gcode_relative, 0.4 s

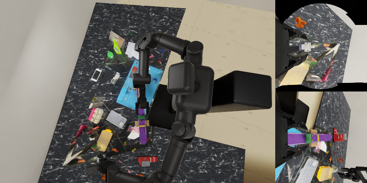R 218 175 103, -18 68 -71, 97 25 0, 66. L 477 607 95, 47 17 -87, 33 -94 0, 63. Camera 245 211 1259, 4 -19 -98, -98 -21 0

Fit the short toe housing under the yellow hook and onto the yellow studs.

T1 G91 G1 X0.3 Y4.5 Z-0.5 A0.4 B-0.3 C0.8 S65.9
T2 G91 G1 X0.0 Y0.0 Z0.0 A0.0 B0.0 C0.0 S62.2
